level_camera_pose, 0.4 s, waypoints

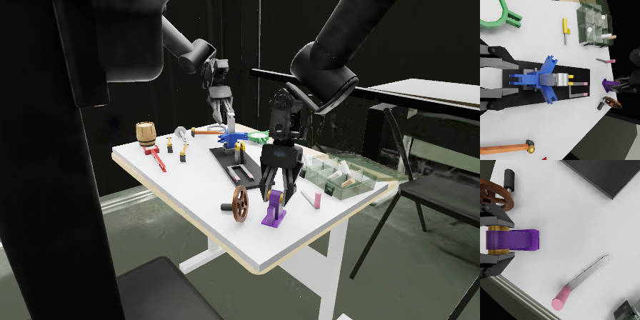R 81 350 598, -11 97 -24, 90 0 -44, 36. L -55 294 1043, 23 73 -65, -94 0 -33, 29. Camera 402, 0 40 92, 100 0 0
R520588400489597476590500456036 L486574511523573435406500467029

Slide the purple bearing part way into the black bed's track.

R520579400489597477590500457000 L486574511523573435406500467030
